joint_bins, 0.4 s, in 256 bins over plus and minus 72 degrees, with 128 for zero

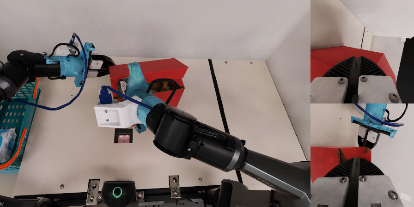R joints 64 80 -77 -39 51 -29, 274 26 290, 71 39 -58, 59 11 80, 0. L joints -4 98 -72 -74 58 12, 404 71 215, 36 -84 -41, 16 -38 91, 0. Camera 2 -1 711, 47 -12 -88, -5 -99 10

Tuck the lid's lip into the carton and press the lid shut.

129 127 131 126 127 130 0 128 128 128 128 128 128 0
